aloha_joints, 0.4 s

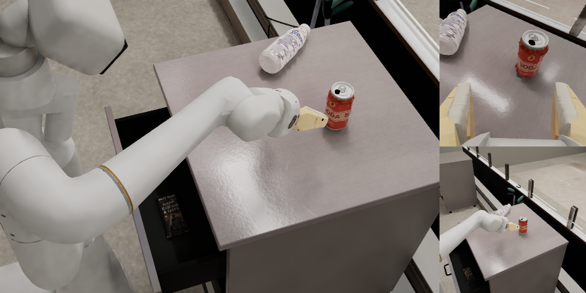R joints -16 1 37 90 5 35 -13, 570 -94 122, 71 39 -59, 53 -85 7, 106. Camera 111 -797 1018, 22 58 -78, 93 -36 0
[-0.273, 0.010, 0.653, 1.576, 0.079, 0.609, -0.225, 0.63]

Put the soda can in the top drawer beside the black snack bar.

[-0.244, 0.038, 0.637, 1.550, 0.010, 0.576, -0.133, 0.63]
